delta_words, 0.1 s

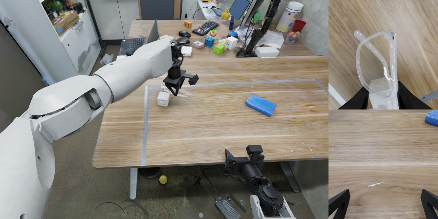R 300 629 282, -3 40 92, 100 2 2, 89. L 57 551 555, 15 98 -9, -49 -1 -87, 35. Camera 665, 0 78 63, 100 0 0

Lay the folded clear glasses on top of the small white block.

R right 0 close 1 L left 30 up 1 away 13 ccw 3 close 5
